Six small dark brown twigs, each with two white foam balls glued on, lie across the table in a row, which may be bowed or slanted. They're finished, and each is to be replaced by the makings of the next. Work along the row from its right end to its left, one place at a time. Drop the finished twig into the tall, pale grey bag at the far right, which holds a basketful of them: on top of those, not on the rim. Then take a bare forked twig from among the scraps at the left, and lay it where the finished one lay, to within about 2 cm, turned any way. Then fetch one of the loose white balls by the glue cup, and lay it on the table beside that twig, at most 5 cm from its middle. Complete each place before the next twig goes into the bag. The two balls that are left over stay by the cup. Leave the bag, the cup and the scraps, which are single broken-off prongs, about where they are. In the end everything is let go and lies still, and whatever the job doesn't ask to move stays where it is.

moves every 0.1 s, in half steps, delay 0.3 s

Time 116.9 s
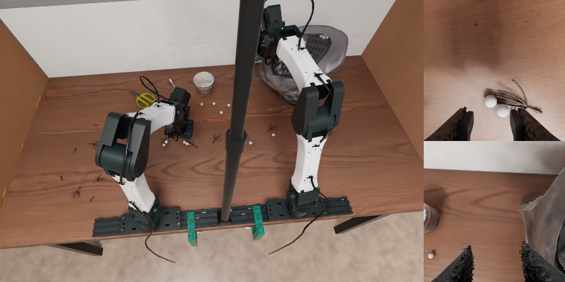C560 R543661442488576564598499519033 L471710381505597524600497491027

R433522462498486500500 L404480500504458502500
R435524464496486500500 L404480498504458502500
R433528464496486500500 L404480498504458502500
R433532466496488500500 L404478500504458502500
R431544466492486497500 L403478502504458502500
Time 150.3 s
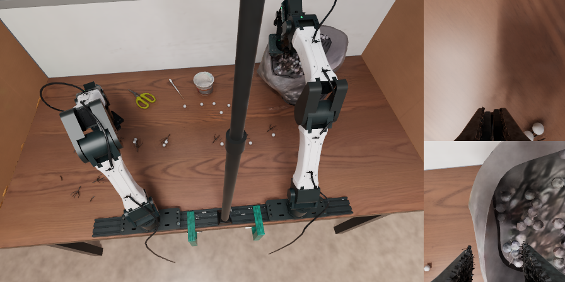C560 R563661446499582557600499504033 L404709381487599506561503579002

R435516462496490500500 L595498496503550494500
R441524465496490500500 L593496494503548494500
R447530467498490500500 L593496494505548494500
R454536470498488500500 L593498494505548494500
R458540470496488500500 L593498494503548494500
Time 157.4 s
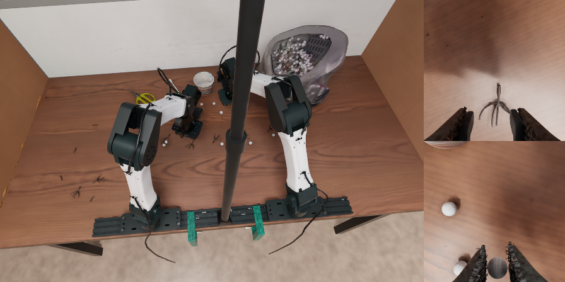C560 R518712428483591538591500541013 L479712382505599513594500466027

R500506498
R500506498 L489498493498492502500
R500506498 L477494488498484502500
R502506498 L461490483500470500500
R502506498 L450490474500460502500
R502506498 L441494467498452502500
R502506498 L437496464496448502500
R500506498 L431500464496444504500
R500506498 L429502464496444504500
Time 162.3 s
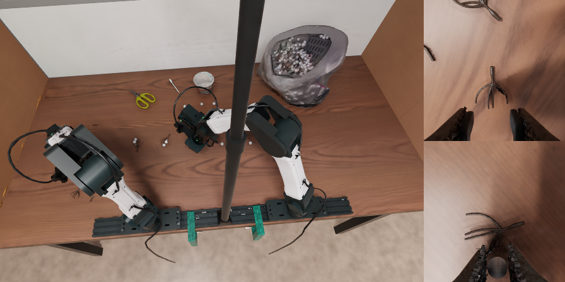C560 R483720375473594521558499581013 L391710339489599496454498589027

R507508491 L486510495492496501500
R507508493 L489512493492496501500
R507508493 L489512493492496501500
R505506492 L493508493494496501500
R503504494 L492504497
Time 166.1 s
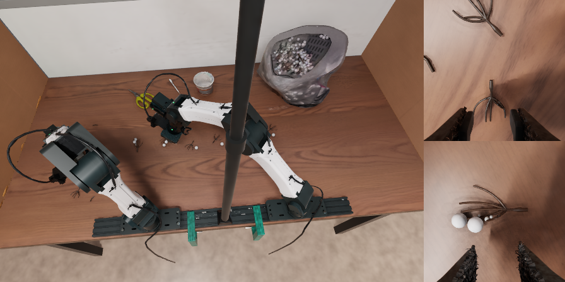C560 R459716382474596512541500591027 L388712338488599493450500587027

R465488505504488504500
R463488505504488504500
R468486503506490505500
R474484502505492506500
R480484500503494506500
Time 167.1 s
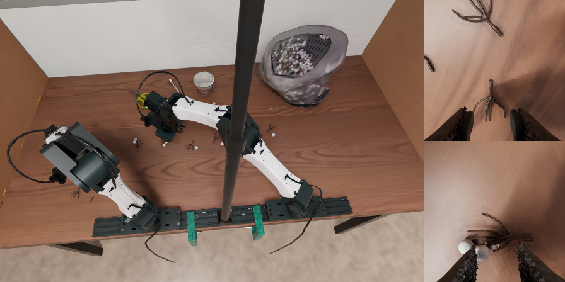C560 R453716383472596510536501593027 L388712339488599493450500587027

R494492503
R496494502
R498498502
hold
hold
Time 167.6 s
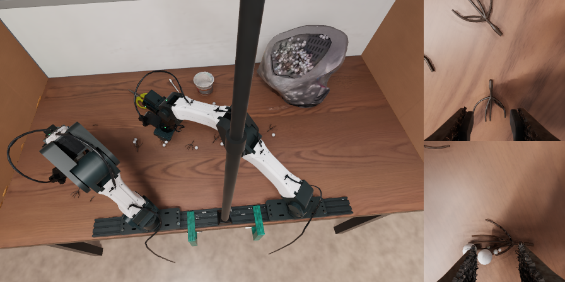C560 R452715383471595511534500594027 L388712339488599493450500587027

hold
R500504500500500500540
R500512500500502500540
R502520498500502500535
R506530495498502498517
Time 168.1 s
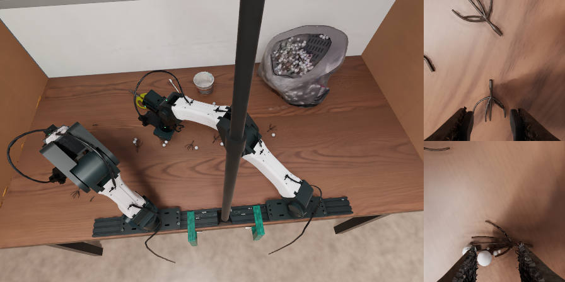C560 R451715384470595511533500594037 L388712339488599493450500587027

R515534489497502494508
R515534489495502494500
R515534491497502494500
R515538491497502494500
R517542489495502492500
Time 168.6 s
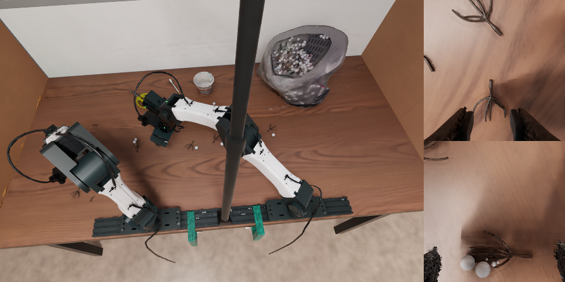C560 R450716385468594513533499594083 L388712339488599493450500587027

R517542491495502492500
R515544491495502494500
R515540491495502494500
R519534490495502492500
R517530489495502492500
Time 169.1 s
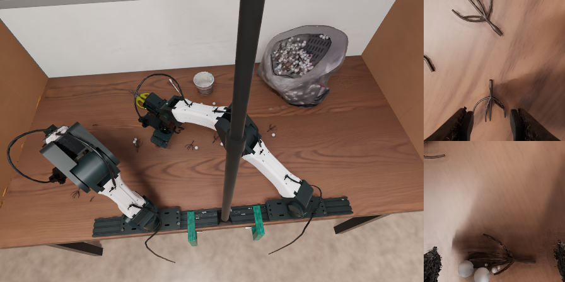C560 R449718385467594513533499594083 L388712339488599493450500587027

R517528489495502492500
R517528489495502494500
R517528489495502494500
R515524491497502494500
R506510497
R504506498
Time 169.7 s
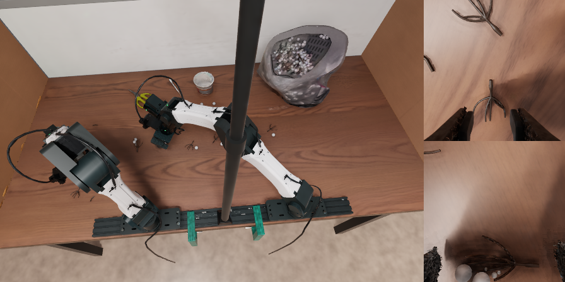C560 R450721384468594512533499594083 L388712339488599493450500587027

R504506498
R504506498
R504506498
R504506498
R504506498
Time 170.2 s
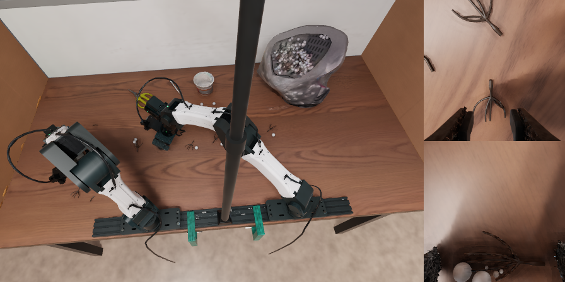C560 R451722384469594511534500594083 L388712339488599493450500587027

R504506498
R504506498
R504506498
R504506498
R504506498500500498495
R504506498500500498495
R504506498500500498490
R506506499500500498490
R506504499500500498490
R506506499498500496490
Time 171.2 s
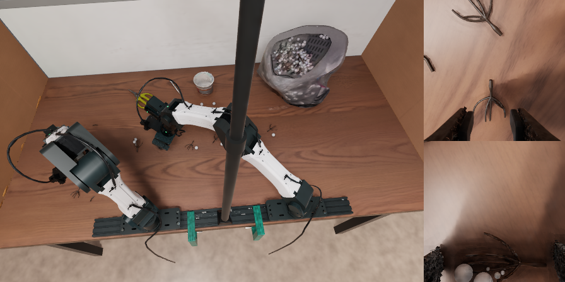C560 R451722384469594511534500594077 L388712339488599493450500587027

R506504501498500496490
R504504500498500498490
R502502502500500498495
R502502502500500498495
R502498502500500498495
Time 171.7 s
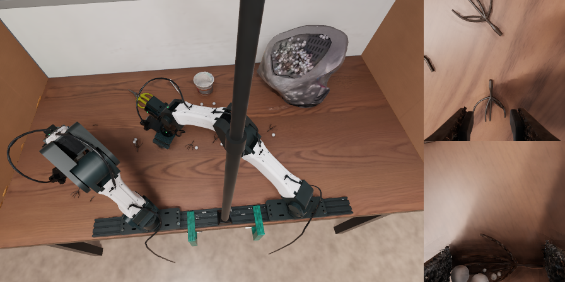C560 R450722383468594511534500594065 L388712339488599493450500587027

R502494502500500498505
R497482506
R495470508
R499452512
R504432518503500508500
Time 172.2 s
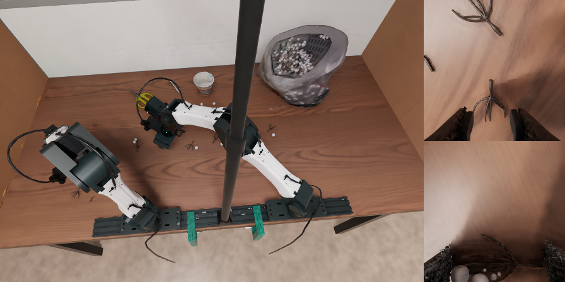C560 R452722383470595511534500594065 L388712339488599493450500587027

R500434520505500510500
R492434519507498511500
R490436521507498513500
R486434523509498515500
R486434523509500515500
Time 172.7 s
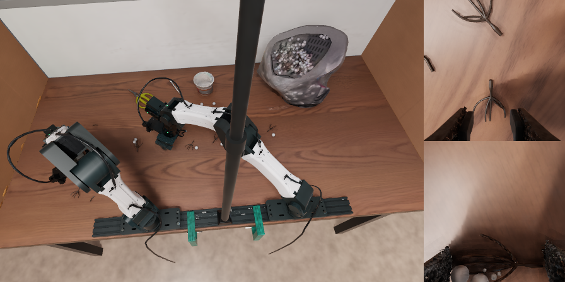C560 R455722381476597508534501594065 L388712339488599493450500587027

R488436521507500513500
R486438521507500513500
R484444521507500515500
R485458513505500510500
R490480505503500506500
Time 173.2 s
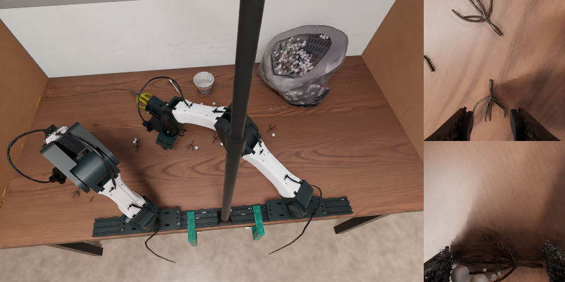C560 R455720382476597508534501594065 L388712339488599493450500587027

R494498499
R498508496
R501508494
R501508494
R503508494
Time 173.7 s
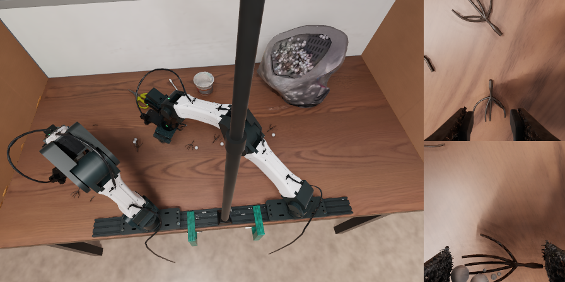C560 R453713385470595512534499594065 L388712339488599493450500587027

R502508496
R502508496
R504508496
R504508496
R504506498
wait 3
R510494505500502500500
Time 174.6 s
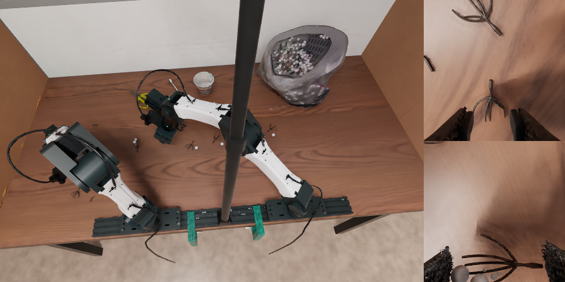C560 R454714384471595511534499594065 L388712339488599493450500587027

R517486510500504502500
R529472517502508504500
R538456527503514506500
R553444537503520508500
R561440539503522508500
R548456530504518504500
R548458530504518504500
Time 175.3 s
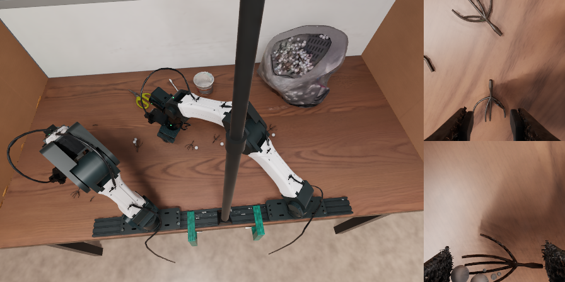C560 R458711385470595513537499593065 L388712339488599493450500587027

R554460531504520504500
R565456536504524504500
R568444544505526506500
R568442546505526506500
R568444544506526505500
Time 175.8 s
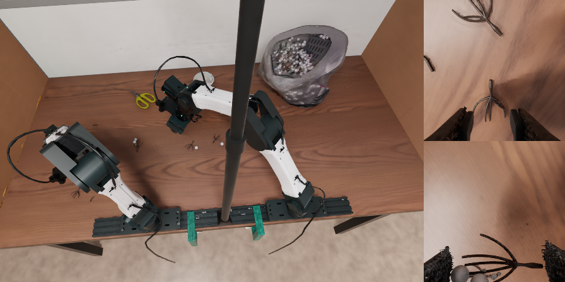C560 R469702391468593518547500588065 L388712339488599493450500587027

R551462533504520502500
R554466529504520500500
R562466529502520500500
R573458534504524500500
R560462531504520502500
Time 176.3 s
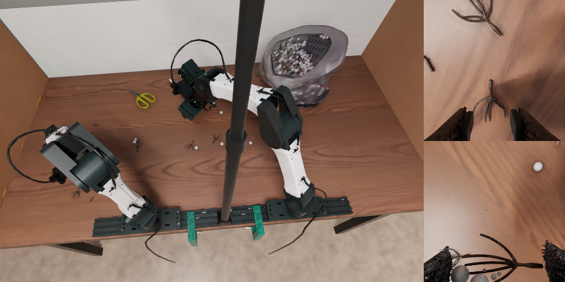C560 R480691399466590526559499581065 L388712339488599493450500587027

R558462529504520500500
R562464529502522500500
R571458534504524500500
R560464531504522500500
R558458529504520500500
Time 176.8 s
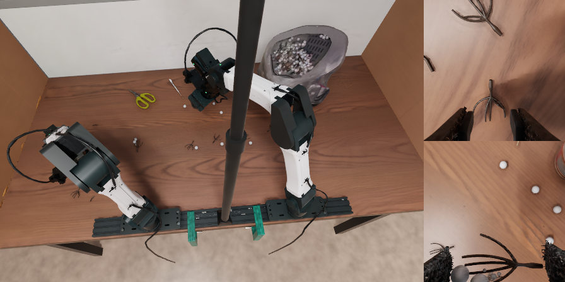C560 R491682404467589531568499574065 L388712339488599493450500587027

R560458531504522502500
R569448540508524503500
R555448537508520503500
R553442537510520503500
R555440541510522505500
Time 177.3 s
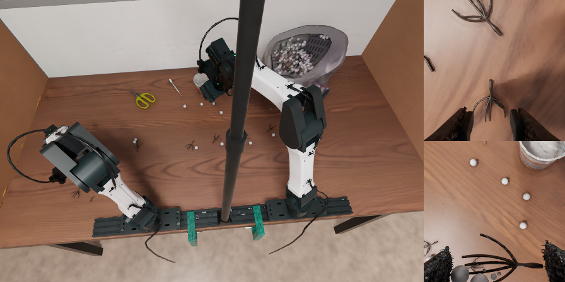C560 R503676409470588536576499565065 L388712339488599493450500587027

R551446537510520505500
R559446539510520505500
R563446540510520503500
R572450546512524503500
R576452549512524503500
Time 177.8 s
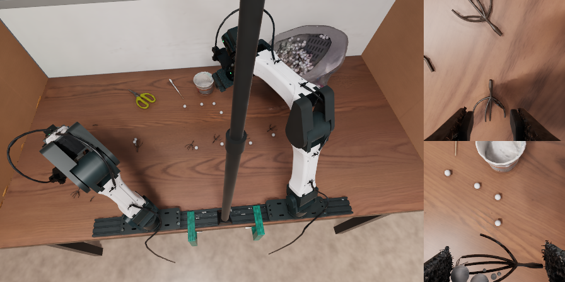C560 R514669415473587542583499555065 L388712339488599493450500587027

R578458547512524503500
R580462549512524503500
R580470549512524503500
R580472551514524503500
R580478551512524503500
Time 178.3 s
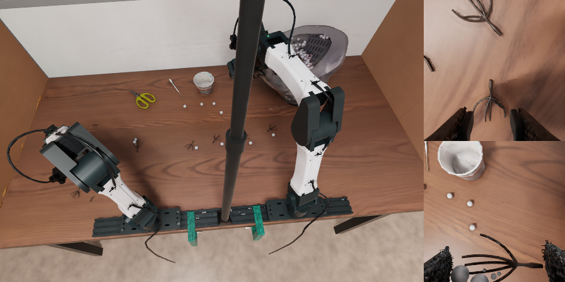C560 R529664422477585548590499544065 L388712339488599493450500587027

R580488547510524503500
R580494547510522503500
R578502547508522503500
R579514543504522502500
R579524543502522502500
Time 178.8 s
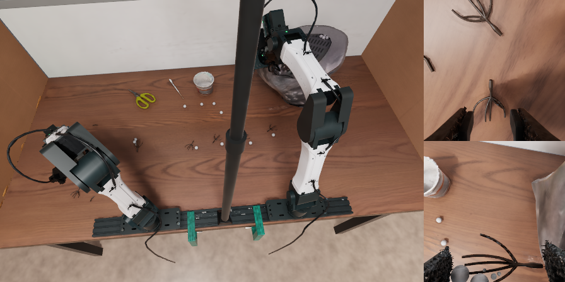C560 R545661431483580557595499530065 L388712339488599493450500587027

R578532545502522502500
R580540547498522502500
R580548547496522502500
R580548549498524502500
R580534553502524502500
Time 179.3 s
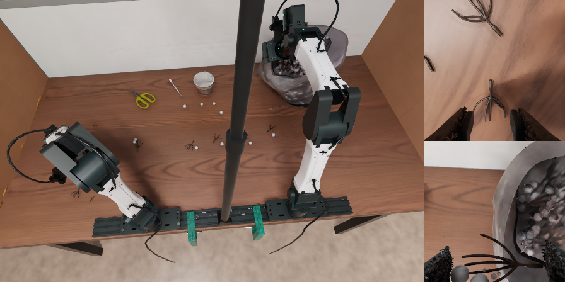C560 R561658439491575566599498516065 L388712339488599493450500587027

R582526551502524500500
R580522551504524500500 L494518495
R572520548504522500500 L491534491
R563520542502518500500 L493544485
R543518532500514500500 L508538483494504495500
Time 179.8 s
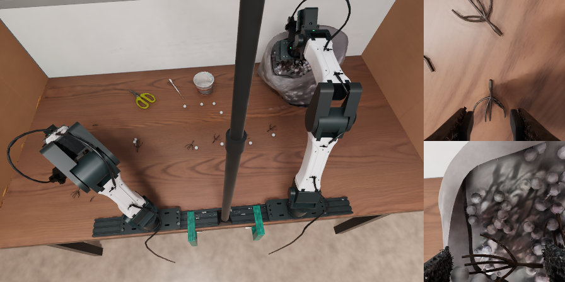C560 R576664446498574567600500503065 L388712339488599493450500587027

R538518529500512498500 L509530487496504496500
R536516527502512498500 L509524491496504496500
R538516527502512498500 L509524491496504496500
R540518526500512500500 L511524491496504496500
R536520525498512500500 L509522491
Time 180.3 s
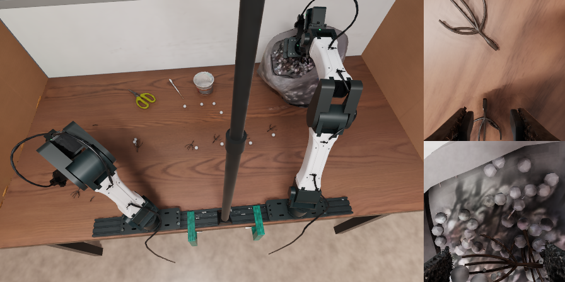C560 R583665451502572569600500496065 L385717338486599494449498586027

R534520525500512498500 L509522491
R532520523500510498500 L509522491
R532520523498510498500 L511520491
R528520519498510500500 L511516491
R523520516498508500500 L511512491
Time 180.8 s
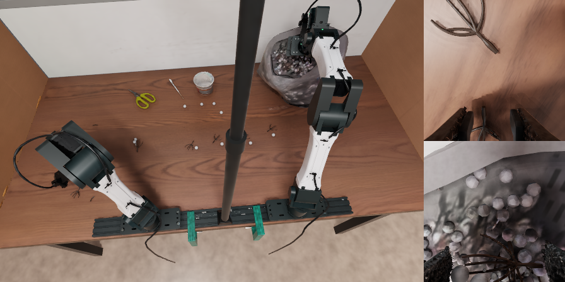C560 R587665453505571570600501493065 L385720338486599494450498586027

R519520514496508500500 L509510491
R519520514496508500500 L509510491
R519520514496506500500 L507508493
R517522512496506500500 L504506496
R515520507496506498500 L502504498
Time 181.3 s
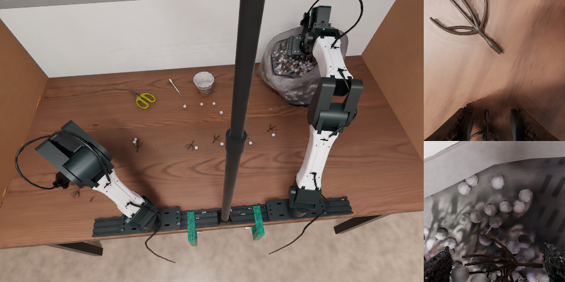C560 R589665454506570571600501491065 L386721338487599493450499587027

R510512505 L502504498
R504500502 L502504498
R502496502 L502504498
L502504498
L502504498
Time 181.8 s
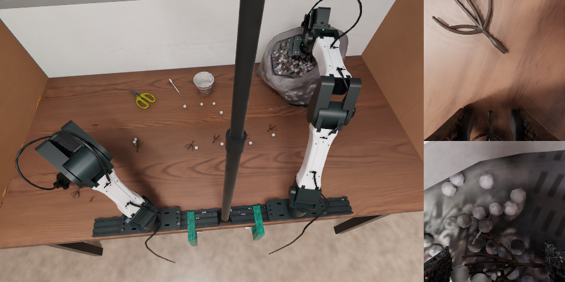C560 R591668456508572569599500488065 L386722337488599493451500587027

L502504498
L502504498
L502504498
L502504498
L502504498
L502504498
R498502498500500500519 L502504498500500500495
R498502498500500500519 L502504498500500500495
R498502498500500500511 L504504496498500498490
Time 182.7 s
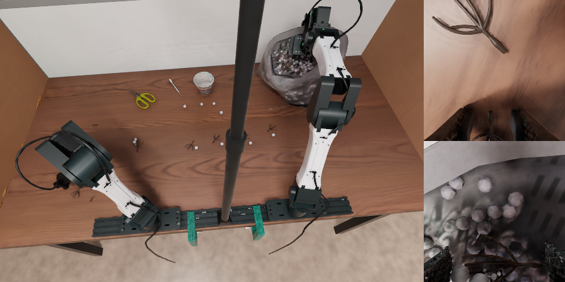C560 R592667456509571570599500488065 L386722337488599493451500587027

L504504496498500498490
L504504496498500498491
L504504496498500498493
L504504496498500498494
L504502498500500498495
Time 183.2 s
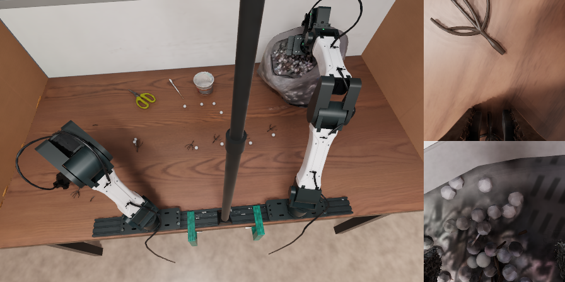C560 R592667456509571570599500488083 L386722337487599493451499587014

L504504498
L504504498
R498494500 L504502500
R500494500 L504502500
R500490500 L502500500
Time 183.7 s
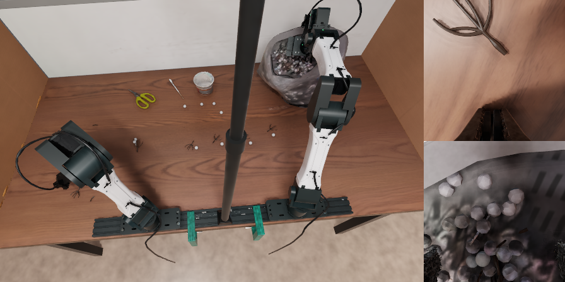C560 R592668456509572569599500488083 L386722337487599493451500587002

R500486502 L502494500
R498474504 L502482502
R498462504 L500472504
R491440507 L507452509
R481436506 L506432519504500504500
R485458509 L492432527507498511500
R485482511 L475440536513498517500
R489504509 L473454532511498517500
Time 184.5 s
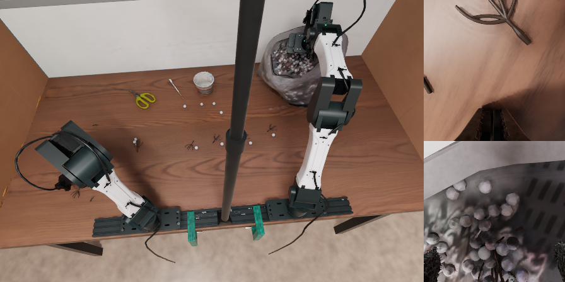C560 R592662454509572569599499487083 L390721334494599489451507587002

R491508507 L478460526509498515500
R491506509 L478462526509498513500
R491504509 L478462524509498513500
R493504507 L480466520509500513500
R496500504 L489480511505500508500
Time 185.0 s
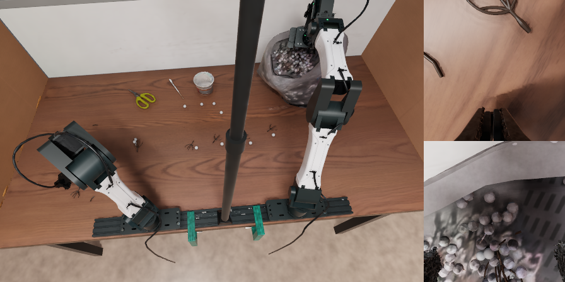C560 R591658455510571570599499487083 L391718336493599489451506587002

L496492504
hold
hold
hold
hold
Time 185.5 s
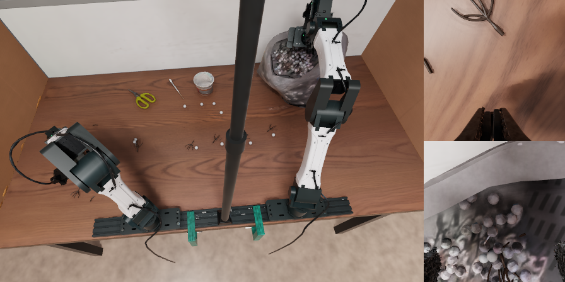C560 R590658456509571570599499487083 L388713338488599493450500587002

R488502495498496502495 L507496507498510500500
R477502490498494502495 L517492514498520500500
R461500483496492502490 L528486523500534500500
R450500474494490501490 L536482527500542500500
R437500462492488501490 L546486528498550500500
R430490454494486499490 L554492527496554498500
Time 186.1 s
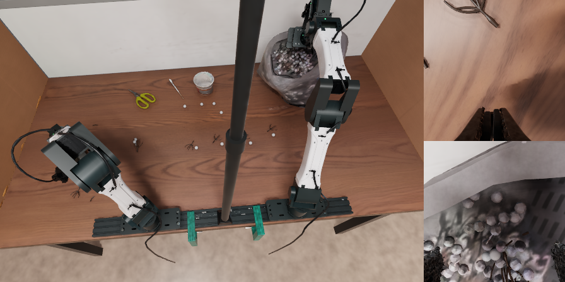C560 R588658456509572569599499488077 L390712340487599494455499589002

R426474447498486500490 L558500523494554495500
R426466445500486500490 L563506519493554493500
R428468446498486502490 L563512518493556493500
R430476448496486502490 L565512518493556493500
R430486450494486499490 L565514520495556494500
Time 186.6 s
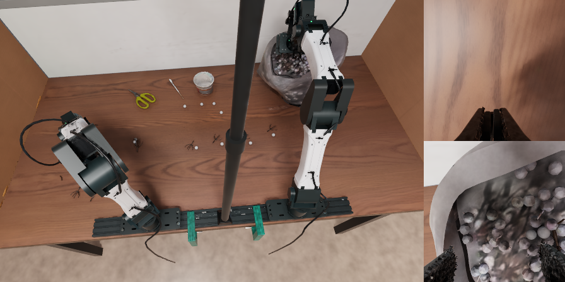C560 R574662451502577564600499498058 L397707349483598501484497599002

R428492448494486499490 L564514522495556494500
R430498448496486500490 L565516520495556494500
R434500448496488500493 L562516521495556494500
R438506452496488500500 L562516521495556494500
R442512457496488500500 L560516523497556494500
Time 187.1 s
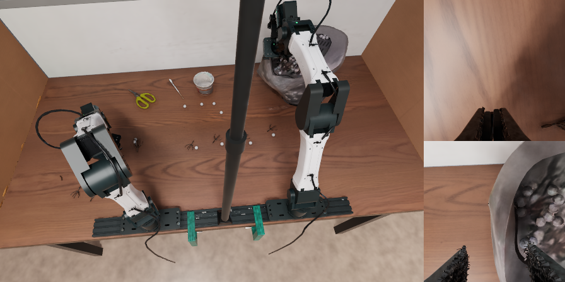C560 R557662443495580560600500510038 L408707357483598504520499598002

R444522457496488500500 L558516525497556494500
R447528459496488500500 L558516525497558494500
R451532462496488500500 L558516527495558494500
R455534464498488500500 L558516531494558495500
R455538466498486500500 L557514535496558496500
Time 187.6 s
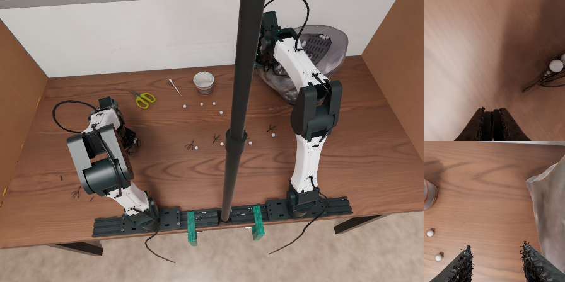C560 R542669435489584553598500520034 L419707363486599509552500585002

R457542464496486500500 L555514539496556496500
R457542464496486498500 L553514539496556496500
R457548466494484497500 L555514539497558494500
R455554466494484497500 L555516539495558494500
R455562468492484497500 L555516539494558495500
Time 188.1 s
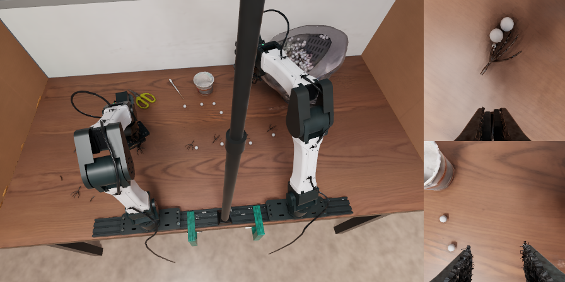C560 R531680430486586549596500529034 L429707370489599512579501562002

R457574466490484495500 L557516537494558495500
R457582466488482495500 L557516535494558495500
R459588466487482493500 L555520535494558495500
R459586466487482493500 L555526533494558495500
R465588469488482495500 L554544531494548495500
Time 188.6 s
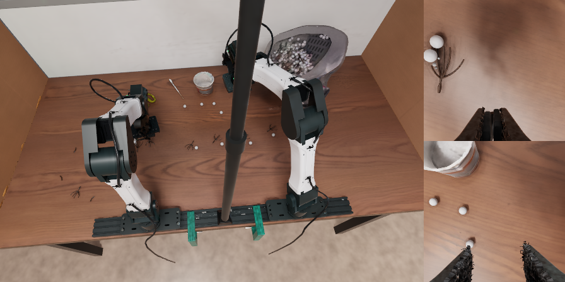C560 R520689426482587546593500538034 L439707378493599515595502531002

R471590469490484495500 L553556533495538494500
R482592472490488495500 L544564524495524494500
R490586475492490497500 L533562513494514495500
R498574478492494497500 L524554506494508495500
R504552480494494497500 L516544495492504495500
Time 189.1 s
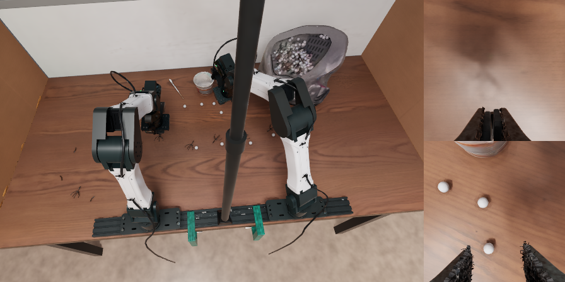C560 R512704423481590540589499546034 L449711386497599516600502502002

R504544482494496497500 L511538491490502495500
R504542482496496500500 L509532491492502495500
R504544482494496499500 L509532491492502495500
R506546478492496497500 L509530491492502495500
R506542480494496497500 L509532489492502495500
